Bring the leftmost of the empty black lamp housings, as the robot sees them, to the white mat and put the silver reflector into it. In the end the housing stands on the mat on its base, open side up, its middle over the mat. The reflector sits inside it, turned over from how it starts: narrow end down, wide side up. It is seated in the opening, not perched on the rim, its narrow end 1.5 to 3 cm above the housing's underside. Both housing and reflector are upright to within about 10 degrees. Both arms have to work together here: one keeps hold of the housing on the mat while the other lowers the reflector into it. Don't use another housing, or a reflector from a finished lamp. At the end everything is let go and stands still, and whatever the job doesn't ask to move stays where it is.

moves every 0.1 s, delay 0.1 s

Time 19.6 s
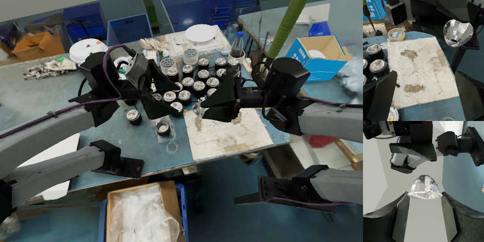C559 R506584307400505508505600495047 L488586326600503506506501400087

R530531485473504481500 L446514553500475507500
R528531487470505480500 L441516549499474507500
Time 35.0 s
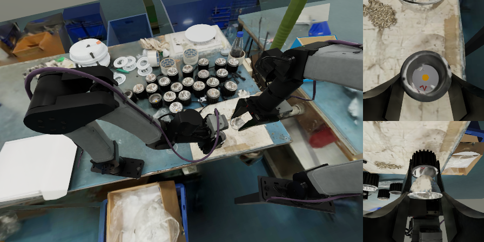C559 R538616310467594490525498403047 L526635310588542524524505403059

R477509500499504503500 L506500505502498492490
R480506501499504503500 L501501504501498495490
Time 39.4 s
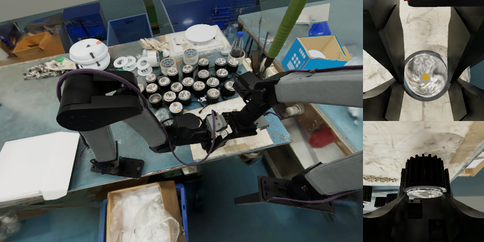C559 R526631308463593490522499402050 L529636312591532528528504404059

R501500501500500499505 L499502499
R501500501500500499505 L499502500
R501500501500500499505 L499502500
R502498501500500499505 L499502500
R502496501500500499505
R506489502500500500507 L499500500500500502525
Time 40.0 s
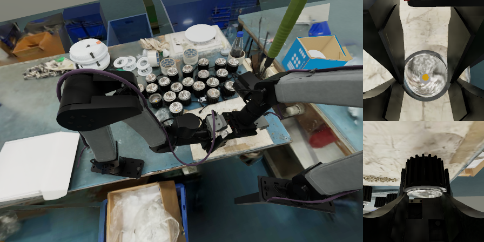C559 R526631308463593490522499402050 L529636312591532528528504404059

R510482502500500500507 L499498500500500502525
R517470504500500500518 L499495500500500500518
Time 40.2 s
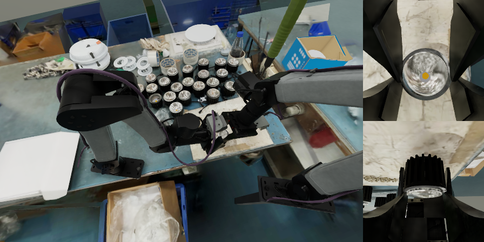C559 R527631308464593490521498402055 L528637312590534527528504404073

R522461504501498500515 L500488500
R525455502502497500523 L492480498
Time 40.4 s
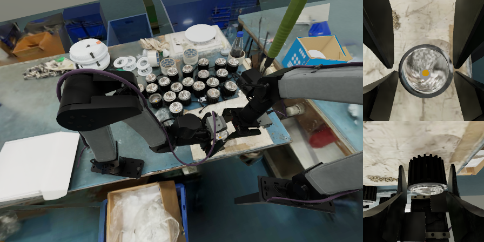C559 R529628310464593490518497402067 L528638311589535527528504404082

R526455498501496500515 L485472496
R522465493500495500510 L477462494
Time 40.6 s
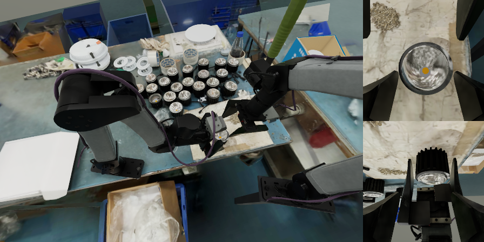C559 R533622313463593493517499401081 L526638311589537527528505404083

R518473490499495500500 L477451495502500495500
R511481488499494500500 L485449497502500492505
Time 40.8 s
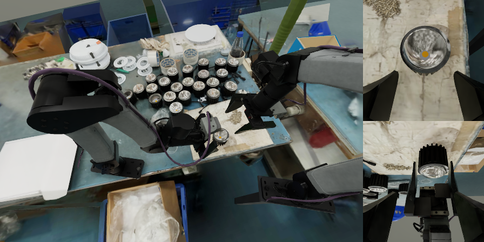C559 R536618314463593493517499401086 L520636309587541527527505404083

R506485489500495500500 L491454498502500491505
R502487492501495501500 L498469499502500493500
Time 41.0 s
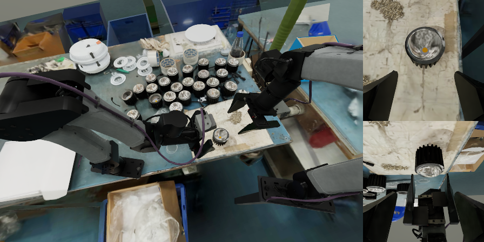C559 R537617313464593491518497402087 L517630309588539527527505404085

R502487494502496501500 L501478500502501494500
R501488495502497501500 L506478502502500493500
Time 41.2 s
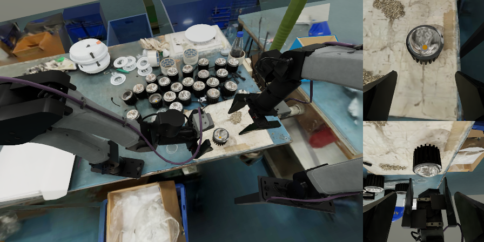C559 R538617312464593490519497402087 L514629308587541527527505404087

R501487496502497501500 L509474502503500490500
R501489497502498501500 L511471502503501489500
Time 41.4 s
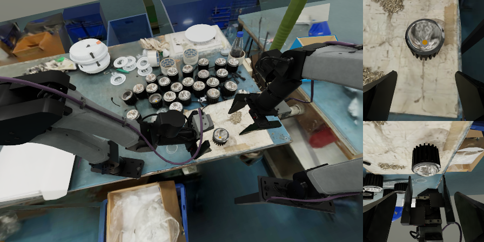C559 R538616312464593490520497402087 L513630308586543527527505404087

R501493497 L512470503503500488500
R501498498 L512471503503500489500
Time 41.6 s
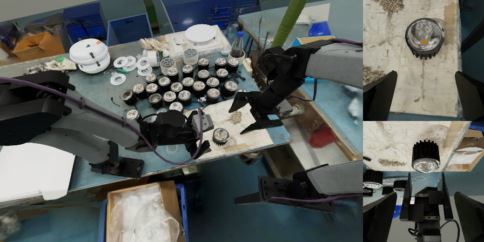C559 R538614311464593491521499402087 L514630308587543527527505404087

L511476502503501490500
L509482502502500492500
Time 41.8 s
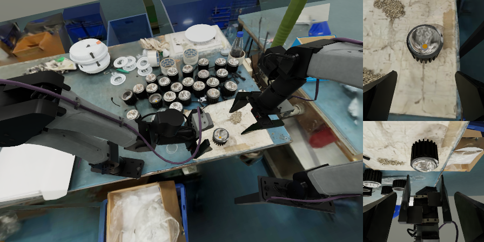C559 R538613311464593491522499402087 L514627308588539527527505404087

L507487502501500494500
L505492500501500497500
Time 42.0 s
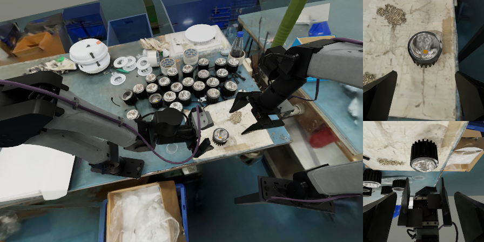C559 R538613311464593490522498402087 L515625308589536527527505404087

L503495501
L502497500
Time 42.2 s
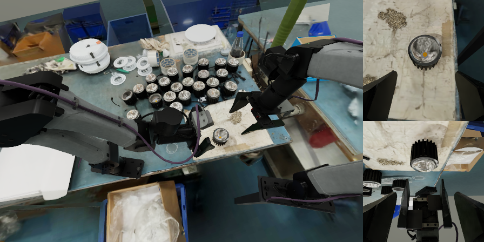C559 R538613311464593490522498402087 L516624308590535527527505404087

L502497501
L501498501
L501498501
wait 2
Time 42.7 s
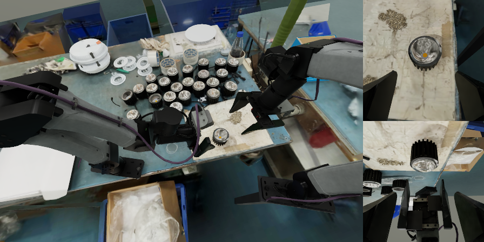C559 R538613311464593491522498402087 L516624309590534527527505404087

hold
hold
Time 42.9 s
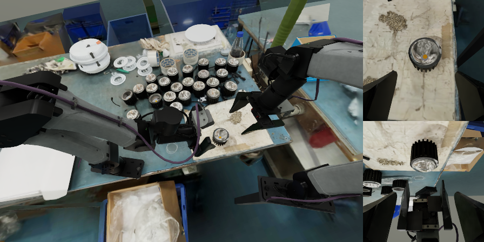C559 R538613311464593491522498402087 L517623309590533528528505404087

hold
hold
hold
hold
L499502500
L499502500
L499502499
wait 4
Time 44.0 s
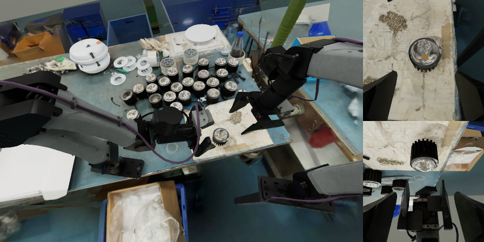C559 R538613311464593490522498402087 L516623309590534528527505404087

hold
hold
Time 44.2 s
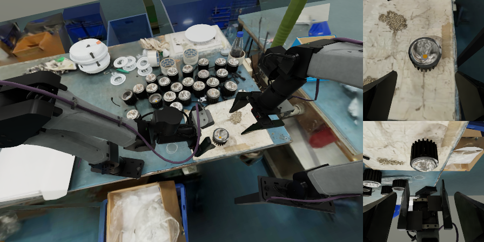C559 R538613311464593490522498402087 L516623309590534527527505404087

hold
hold
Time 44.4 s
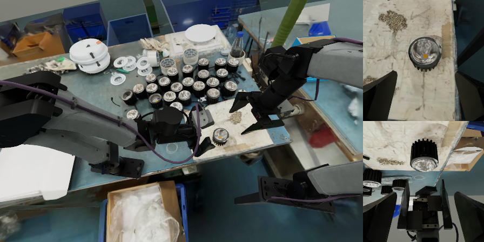C559 R538613311464593490522498402087 L516623309590534527527505404087

done
